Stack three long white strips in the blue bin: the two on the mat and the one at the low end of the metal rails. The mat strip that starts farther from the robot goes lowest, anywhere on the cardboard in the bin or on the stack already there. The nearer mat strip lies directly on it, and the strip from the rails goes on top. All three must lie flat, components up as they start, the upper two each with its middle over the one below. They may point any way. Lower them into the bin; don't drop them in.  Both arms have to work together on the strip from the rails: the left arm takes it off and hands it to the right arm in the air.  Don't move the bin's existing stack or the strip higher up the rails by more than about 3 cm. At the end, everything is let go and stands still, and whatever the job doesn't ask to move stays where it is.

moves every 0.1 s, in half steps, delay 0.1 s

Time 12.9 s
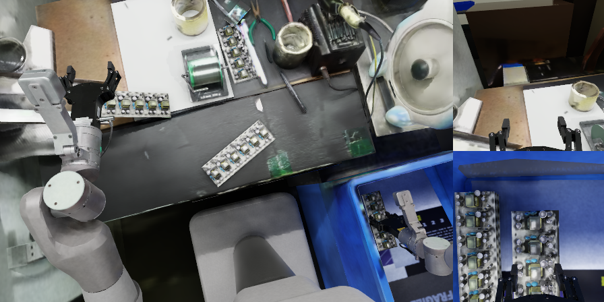C581 R635765229492594534597500523052e639625219 L434635312488528595599502512070e449658183

hold
R502506500
R502512500
R500512500
R500512500
R500512500
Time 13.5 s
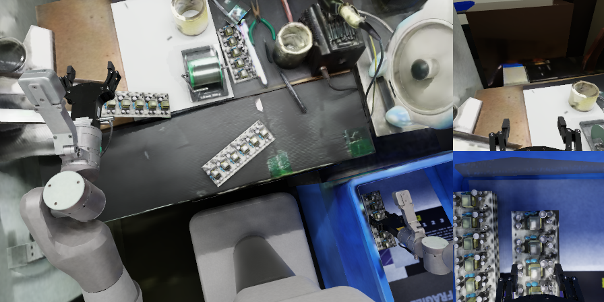C581 R636767229492594534597500523052e638627219 L434635312488528595599502512070e449658183

R500512500
R500512500
R500514500
R500512500
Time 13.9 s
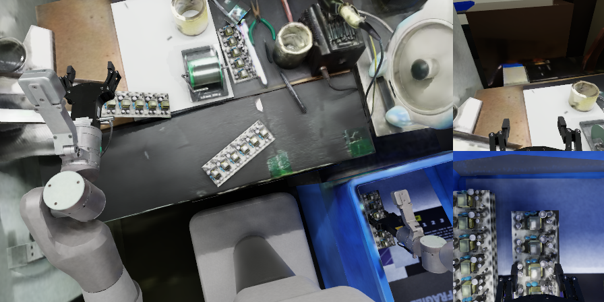C581 R636769229492594534597500523052e637629218 L434635312488528595599502512070e449658183

R498512500
R500514500
R500512500
R500512500
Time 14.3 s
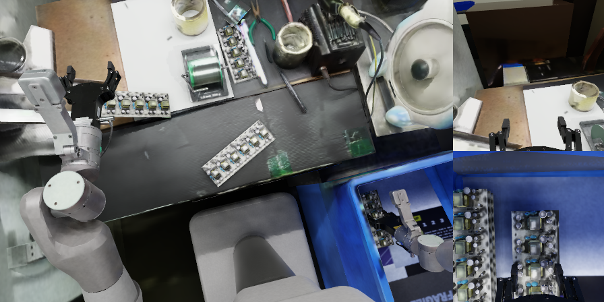C581 R636772230492594534597500523052e635632217 L434635312488528595599502512070e449658183

R500512500
R500512500
R500512500
R500514500
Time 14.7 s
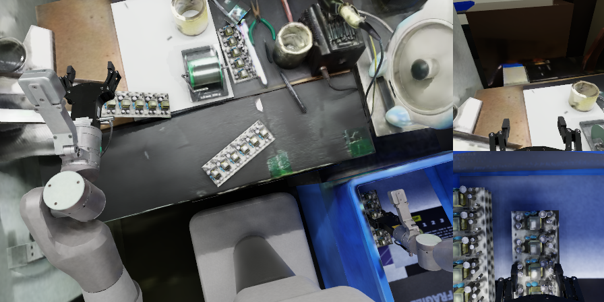C581 R636774230492594534597500523052e633634217 L434635312488528595599502512070e449658183

R499512498
R499512498
R500514498
R500512500
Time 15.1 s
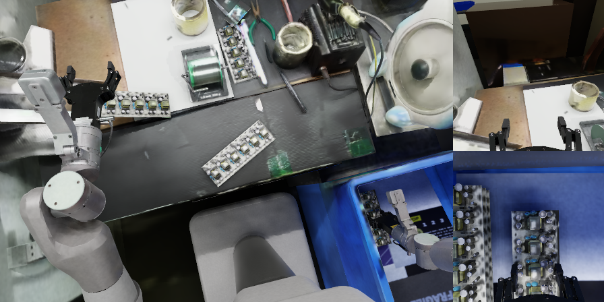C581 R636777230492594534597500523052e631636215 L434635312488528595599502512070e449658183

R498512500
R498512500
R499512498
R499512498
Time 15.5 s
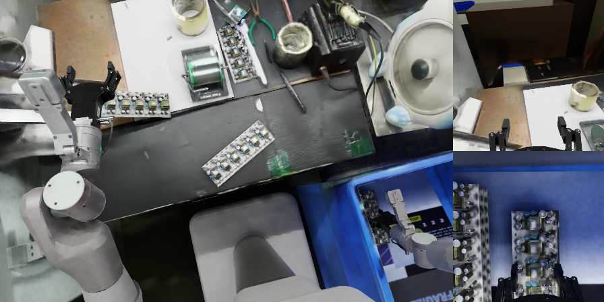C581 R636779230492594534597500523052e628639214 L434635312488528595599502512070e449658183

R499514498
R498512500
R499510498
R500508500
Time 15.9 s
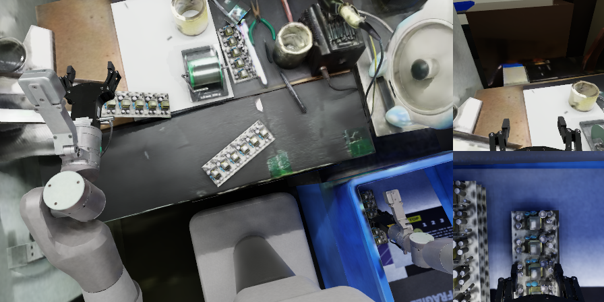C581 R636781230492594534597500523052e626642212 L434635312488528595599502512070e449658183

R500506498
R500506500
R499506498
R498506500
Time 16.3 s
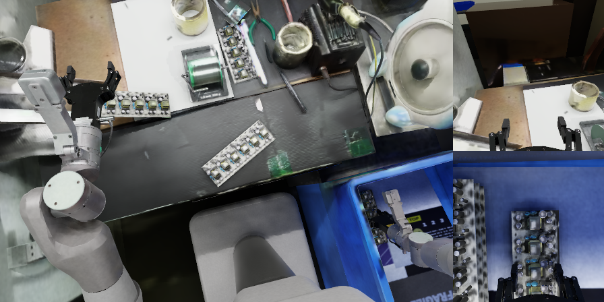C581 R636782230492594534597500523052e624643211 L434635312488528595599502512070e449658183

R499504498
R500504500
R500506500
R500506500
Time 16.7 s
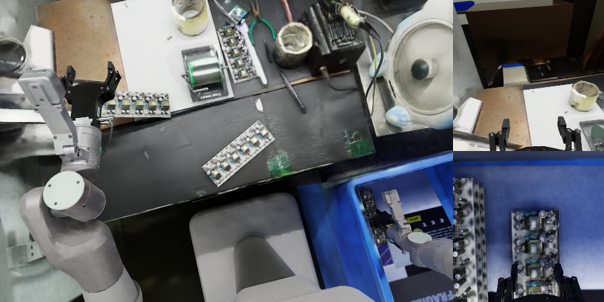C581 R636784230492594534597500523052e622645210 L434635312488528595599502512070e449658183

R499506498
R499506498
R500500500
hold
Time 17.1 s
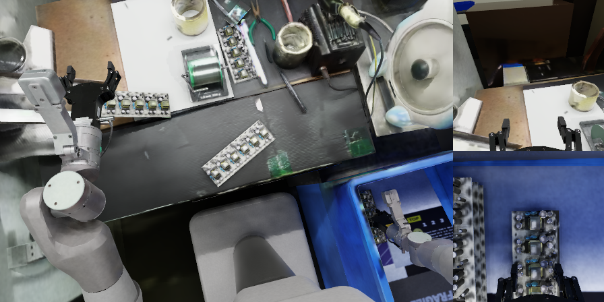C581 R636784230492594534597500524052e621646209 L434635312488528595599502512070e449658183

hold
hold
hold
R500498500500498500519
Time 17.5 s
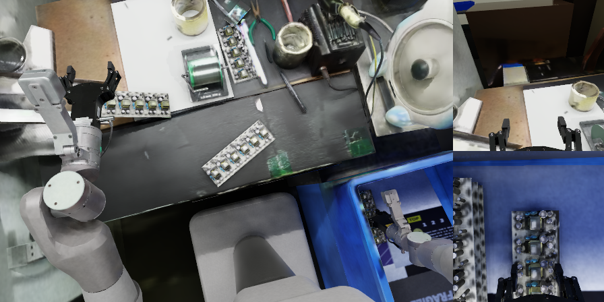C581 R636784230492594534597500523052e621645210 L434635312488528595599502512070e449658183

R500498500500498500519
R500500502502500500516
R500500502502500500505
hold
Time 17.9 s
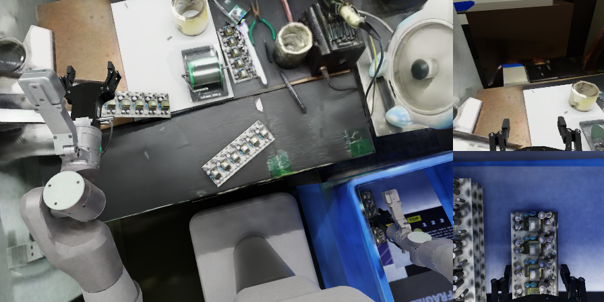C581 R636784230492594534597500524069e621645210 L434635312488528595599502512070e449658183

hold
hold
R500476498
R500452498498498501500
R506424499496496501500
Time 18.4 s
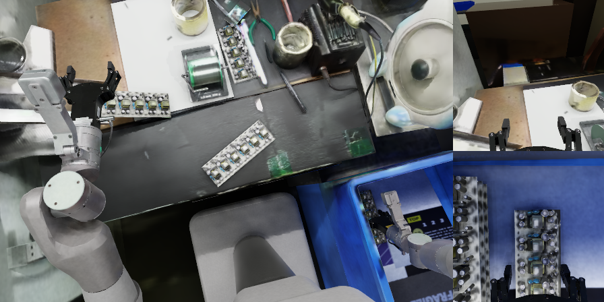C581 R635781229491594533597500524069e626641212 L434635312488528595599502512070e449658183

R508406500498494501500
R507392489493490504500
R510386484489486503500
R514384485489484503500
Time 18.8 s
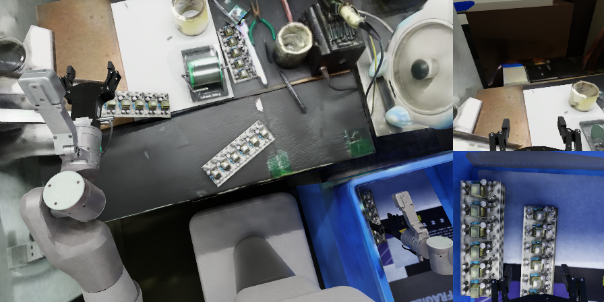C581 R635763226487595528595504531069e641621220 L434635312488528595599502512070e449658183

R512384484490484506500e551376494
R509384490492482506500e541378483
R510382494495482505500
R506382501496480507500
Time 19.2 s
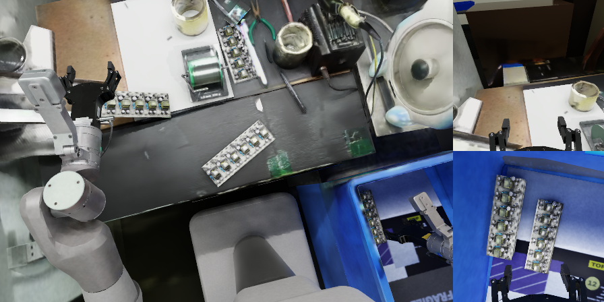C581 R636739222479596518589511544069e650597219 L434635312488528595599502512070e449658183

R501382513500480508500
R500384518502480509500
R498384518503480511500
R488388526504478509500
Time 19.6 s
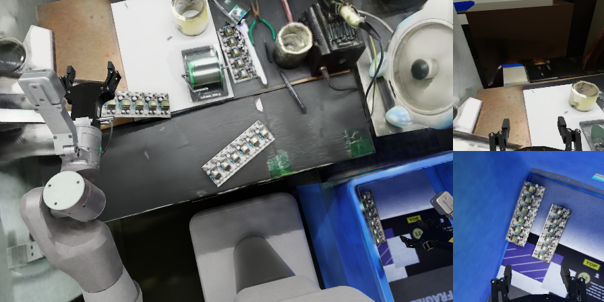C581 R634716222468594512579519558069e652575214 L434635312488528595599502512070e449658183

R478392532504476507500
R455412542505474505500
R441432547503474503500
R433452547503478505500e488470497
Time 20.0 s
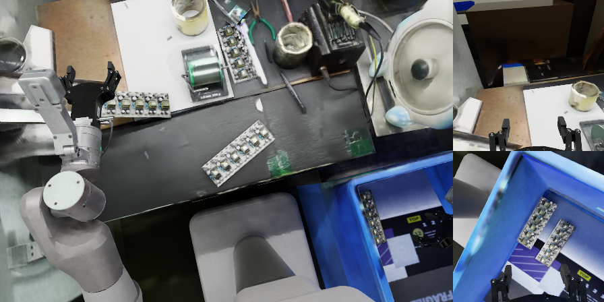C581 R627697228461592507566522572069e649559209 L434635312488528595599502512070e449658183

R440466543503482503500e493484502
R447474530500482502500
R447474532501482502500
R443476540504484501500
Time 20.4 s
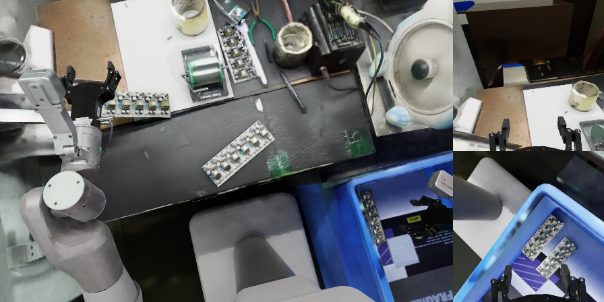C581 R615690236459591502555523580069e647555208 L434635312488528595599502512070e449658183

R444478536501484502500
R440478537501484502500
R437480538504484501500
R438482536504484501500
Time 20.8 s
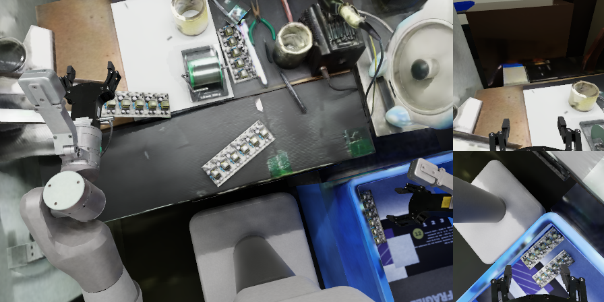C581 R602685244459591498544522587069e648558209 L434635312488528595599502512070e449658183

R438486534504484501500
R433486537504484501500
R434486535504486501500
R433488537504486501500
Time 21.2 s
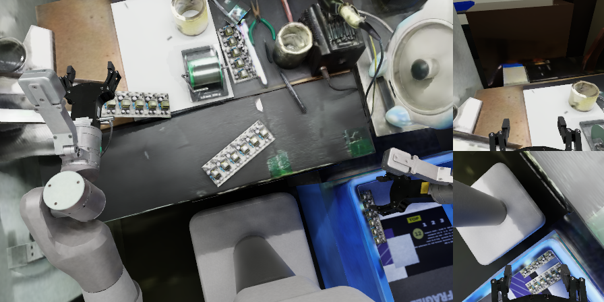C581 R592682250460591496536520591069e650563211 L434635312488528595599502512070e449658183

R431490537504484501500
R432488535504486501500
R432488535504486501500
R429488536506484501500
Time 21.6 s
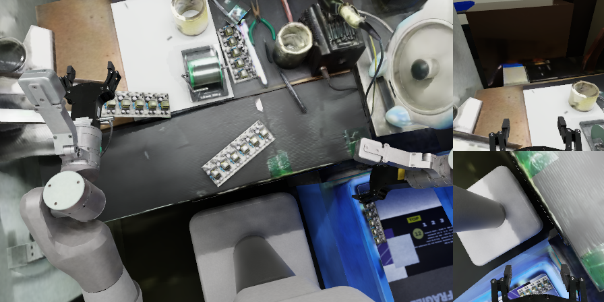C581 R579680257462592493525518595069e651578217 L434635312488528595599502512070e449658183

R431490537506486501500
R430490534504484501500
R426490535504482501500
R426490535505484503500
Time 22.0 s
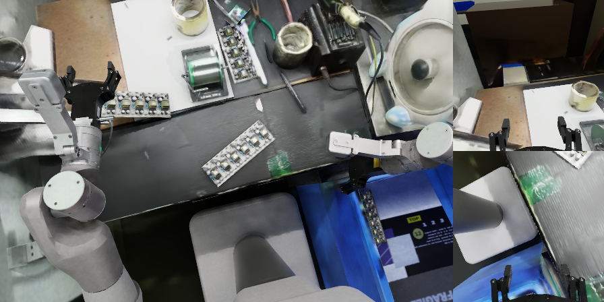C581 R566679264465593491514515598069e649594225 L434635312488528595599502512070e449658183

R425492531506478501500
R424496525506474499500
R429494522506478501500
R432496518506474499500
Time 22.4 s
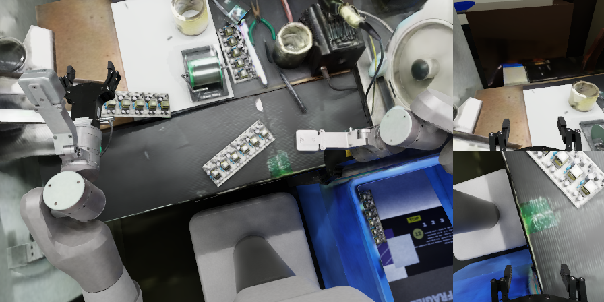C581 R555679268467594489500511599069e642606235 L434635312488528595599502512070e449658183

R427500519507470498500
R441498514506478501500
R441498514506476499500
R435504515507470496500e439494565
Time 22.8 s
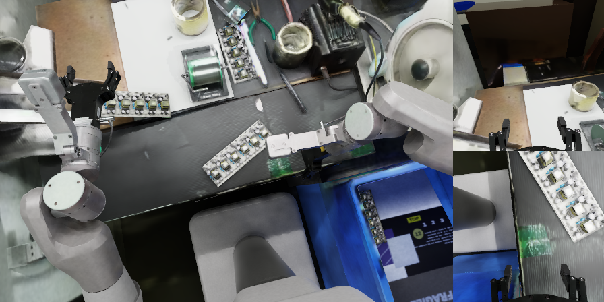C581 R543679271471595487482507598069e632611246 L434635312488528595599502512070e449658183

R444500511504478499500e450486554
R446496518506476499500
R436502519509470498500
R446500511507478498500
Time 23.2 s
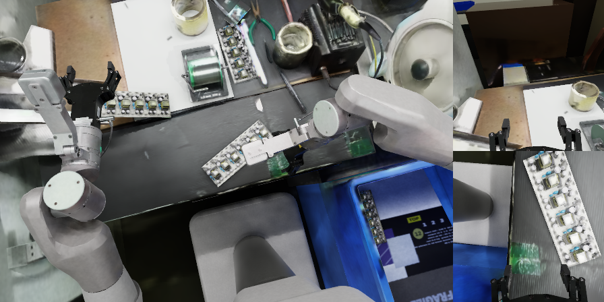C581 R532680273475596486464504593069e622610256 L434635312488528595599502512070e449658183

R450500510505480497500e445476540
R448502512505476497500e440468543
R449500516507476498500
R468498513504486499500
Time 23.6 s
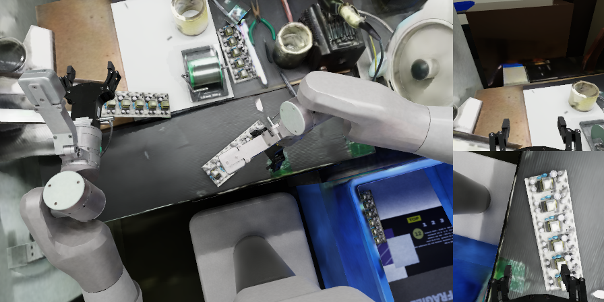C581 R522681275479597485449502586069e610607264 L434635312488528595599502512070e449658183

R475500508504490499500
R476502506504490499500e469472519
R474500504502488499500e466468521
R481498512505490497500
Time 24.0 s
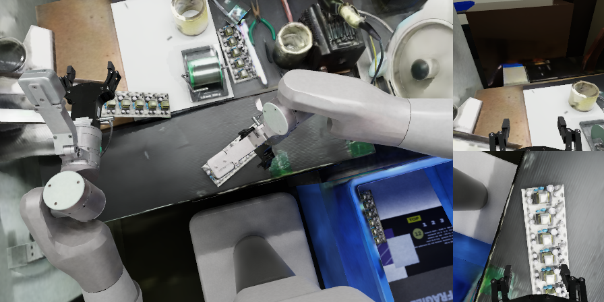C581 R516682276481597485442501581069e604604267 L434635312488528595599502512070e449658183

R482498508502492499500
R485500504502494500500
R485500504502494500500e479476509
R485500504502494499500e476472513
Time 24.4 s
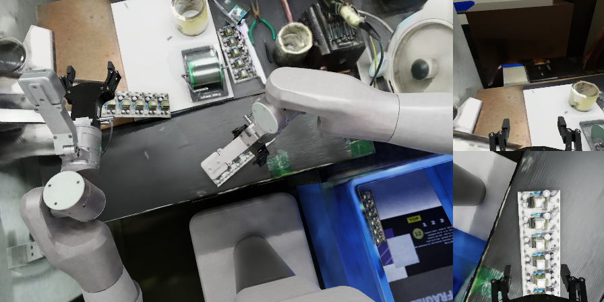C581 R513682276482597486437500578069e599602269 L434635312488528595599502512070e449658183

R487498509505494497500
R490498506
R497500503
hold
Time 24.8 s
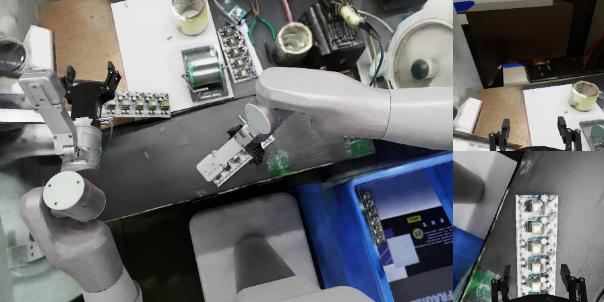C581 R511682277484598487435499576069e596599270 L434635312488528595599502512070e449658183

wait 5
R505514505498502500500
R508524508
R511528507
R505518503500502500500
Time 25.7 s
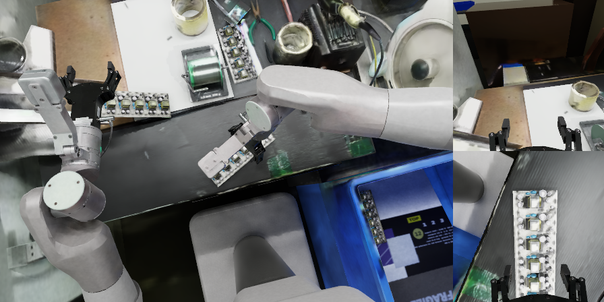C581 R512684279484598486435500576069e596599270 L434635312488528595599502512070e449658183

R502516500
R500516500e495492503
R500518498e493492502
R501514502
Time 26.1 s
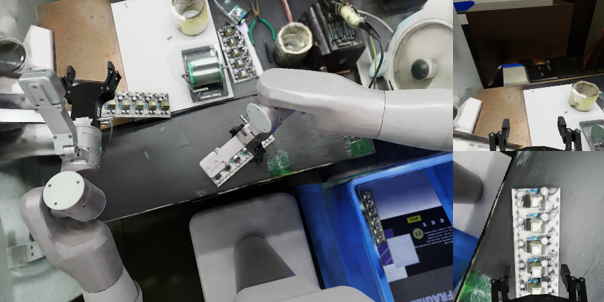C581 R512688279484598486436500577069e596600270 L434635312488528595599502512070e449658183

R500512502
R498514500
R499512498498502500500
R499508498498502500460
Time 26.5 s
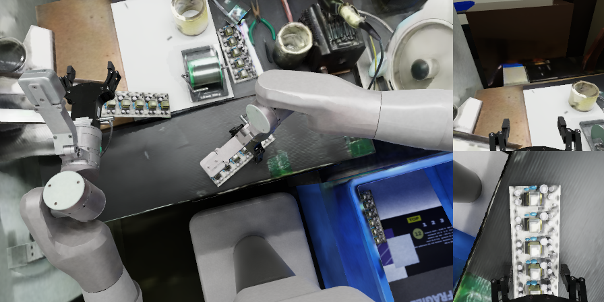C581 R512690279484598487436500577069e595600270 L434635312488528595599502512070e449658183

R500504498500502500460
R500502498500500500460
R500500498500500500460
R500500498500500500460
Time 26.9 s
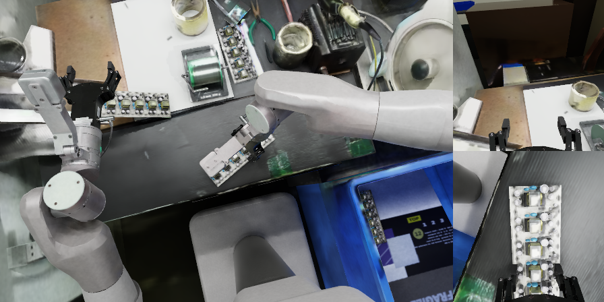C581 R512691279484598486436500577052e595601270 L434635312488528595599502512070e449658183

R500500498500500500460
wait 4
R504478499500502502490
R509454498498506501490
R525442498498514501490
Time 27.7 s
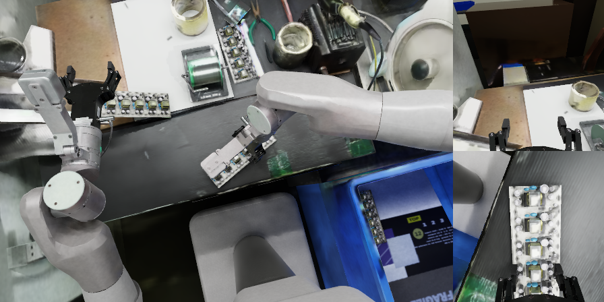C581 R513687278484598485438501578052e598599270 L434635312488528595599502512070e449658183

R542442498497520503490
R537460499497516503490
R546478497497522503490
R561488488495530505490
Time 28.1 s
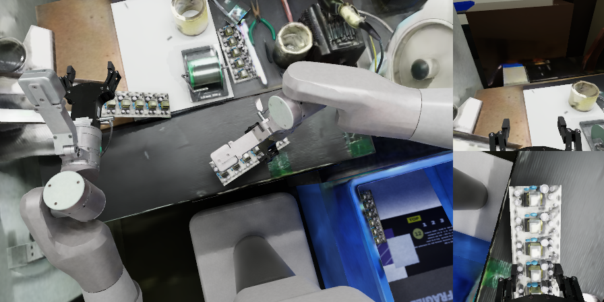C581 R520680277480597486448502585052e607596268 L434635312488528595599502512070e448658183

R552494490495524503490
R552498490493524502490 Le486496497
R559498488493530504490 Le486496497
R551500492495524503490
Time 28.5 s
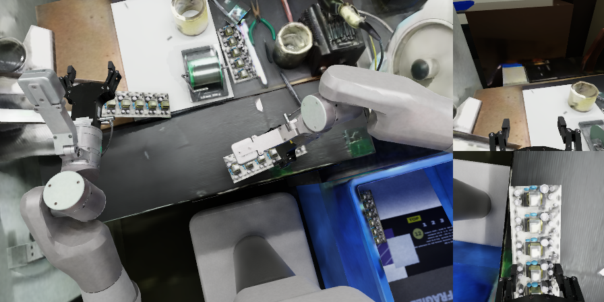C581 R531678274475596486465504593052e619597261 L434635312488528595599501512070e448658182

R552500488495522503490
R561498486493530504490
R554500490495524503490
R554502490496524501490
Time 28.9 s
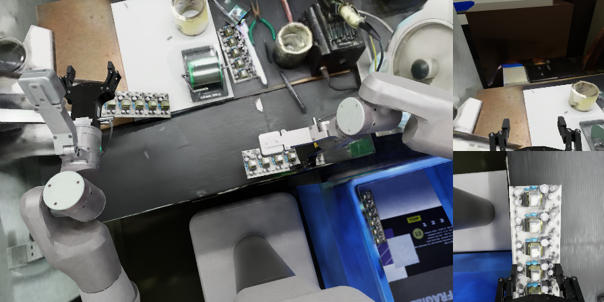C581 R542678272470595487482508598052e631597252 L434635312488528595599502512070e447658182

R561500486493530504490
R554500490493524502490
R555502487496520501490 L502504500497504503500e474490496
R561502480495524503490 L502508499493510504500e460484494
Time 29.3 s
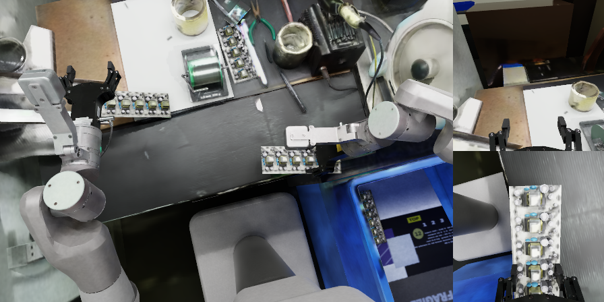C581 R552678270466594489499511599052e641595241 L434635312489528595599502511070e446657182

R564504481495524503490 L498506500492510506500
R563504476495522503490 L500506500492512508500
R565506471495520503490 L504510499490516508500
R567508469496518501490 L502512499487516509500
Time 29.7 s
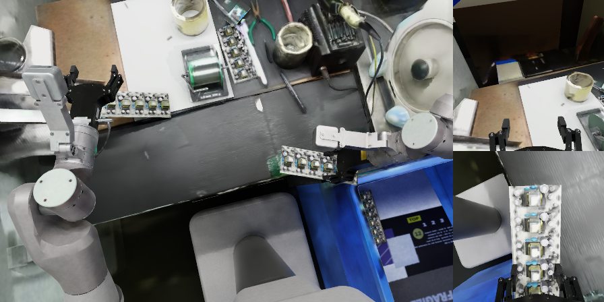C581 R564679265462592492515515598052e648590229 L435637312496533594600507502070e438654181

R566510467496516501490 L502512499487516511500
R566510467496516501490 L504512499487520511500
R564510466496516501490 L502514499487520511500e436452499
R564508466498516501490 L500514500487518511500e438448501
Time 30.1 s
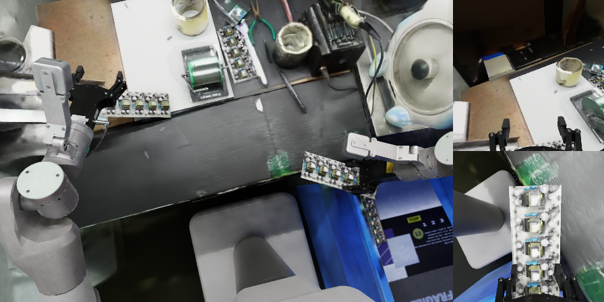C581 R579681258460591494527518595052e652581214 L437640311507543590598513486070e427646182

R565510462498516501490 L500512498486520513500
R564510464496516501490 L502510499487520511500
R564510464496516501490 L500510500487518511500
R566512465496516501490 L502512500486518513500
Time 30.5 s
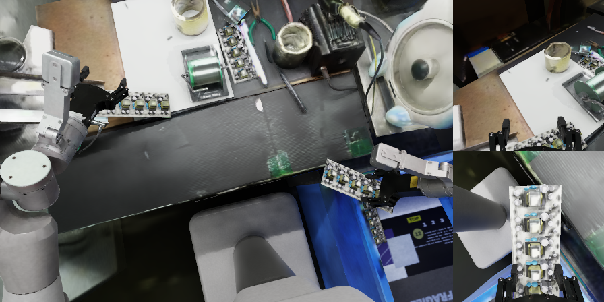C581 R591683251458591496536520591052e653574203 L438644311516553583594518470070e417636183

R566514465496516499490 L500512500486518513500
R564516466498516500490 L502510500487520511500
R564518464498518500490e491462479 L500510500487520511500
R564520464497518497490e491464487 L500510502487518511500
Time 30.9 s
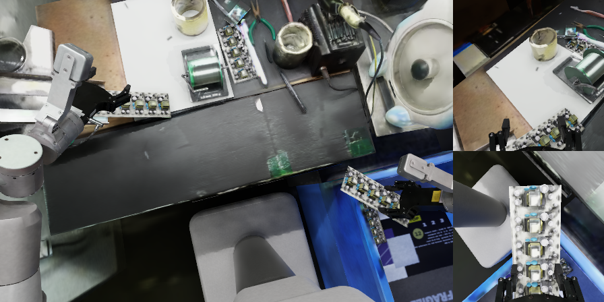C581 R601685245457590499544522587052e652568196 L440647310523561576587521456070e412629186

R565522460495516497490 L501510502487518511500
R563524462497518497490 L502510500487520511500e484454525
R560524465499518498490 L500508500489520512500e486458525
R558526463499518498490 L500508500489518512500
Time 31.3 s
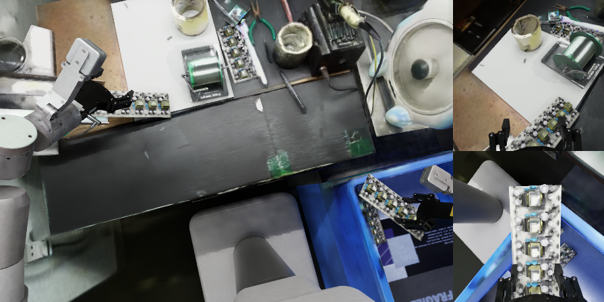C581 R615690236458591503556523580052e650563194 L441651309529571564577523440070e408620192

R560528463499518498490 L504510501487518511500
R558528465499518498490e498490518 L506510501487520511500
R555536468499518496490e501498529 L507508504487520509500
R551546461495518495490 L507510504487520509500
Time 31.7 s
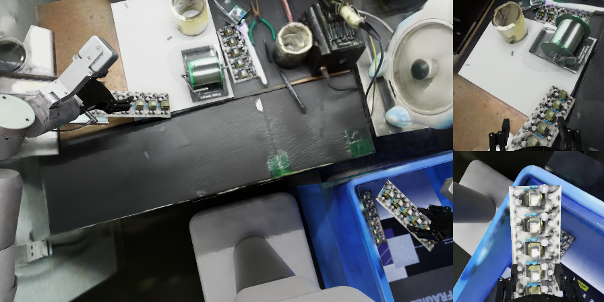C581 R625695231460591509566522572052e650562195 L441654308531579554567522429070e408615197

R545546466495518495490 L508508502487520509500
R532556479497516495490 L508508502487520511500
R522566485499516494490 L508510502487520511500
R513566489499514494490 L510510502487520509500e507462537
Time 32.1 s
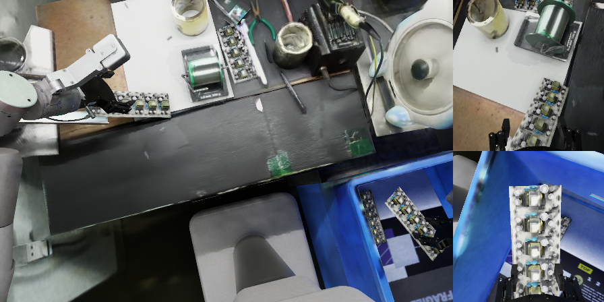C581 R634708225467594512577519561052e652568202 L443657308531587539552518417070e410609205

R506568491499512496490 L508510502487520509500e509456537
R503572495499512496490e503560563 L504508501486520513500
R501572494498512493490 L506510501487518511500
R501572488498512493490 L510510502487520509500
